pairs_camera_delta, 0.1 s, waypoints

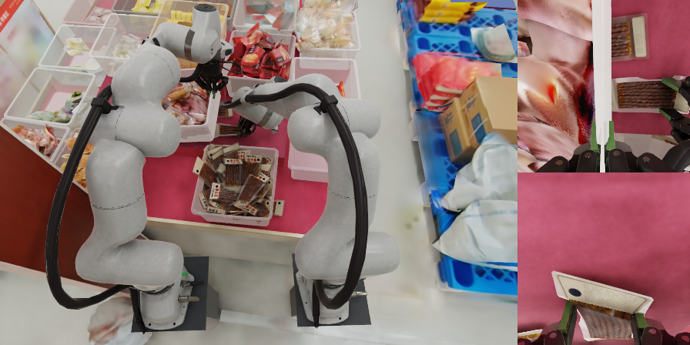R -79 -185 1315, -47 35 81, -12 89 -45, 51. L -183 -308 1203, -7 56 83, 100 9 3, 7. Camera 1181, 0 -45 -89

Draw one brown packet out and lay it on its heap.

R: position x=+20 y=+0 z=-22 rotation rx=+0.0 ry=-0.1 rz=-0.4 grip=-40 | L: position x=+1 y=+1 z=-1 rotation rx=+0.1 ry=+0.0 rz=+0.3 grip=-7
